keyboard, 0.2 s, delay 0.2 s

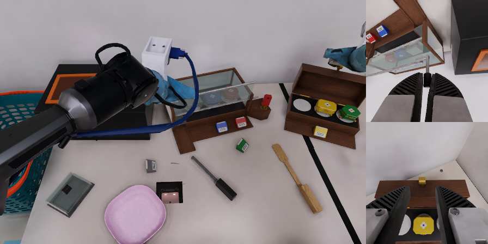R 475 430 563, 27 68 68, 93 -1 -36, 40. L -39 408 429, 16 72 67, -97 0 23, 12. Camera 752, 0 77 63, 100 0 0

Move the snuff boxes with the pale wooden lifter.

L> x12
